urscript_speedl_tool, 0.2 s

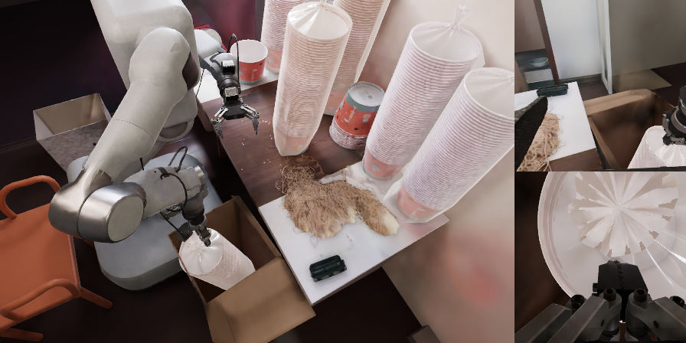R -145 1009 364, 18 94 -27, -54 33 78, 0. L -37 699 595, 21 16 -97, -98 0 -21, 100. Camera 919, 2 83 56, 100 -2 0

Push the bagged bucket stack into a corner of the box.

speedl(in_tool([-0.004, -0.026, 0.006, 0.00, 0.00, 0.00]), a=5) # right
rq_move(255) # right
speedl(in_tool([0.000, 0.000, 0.000, 0.00, 0.00, 0.00]), a=5) # left
rq_move(0) # left
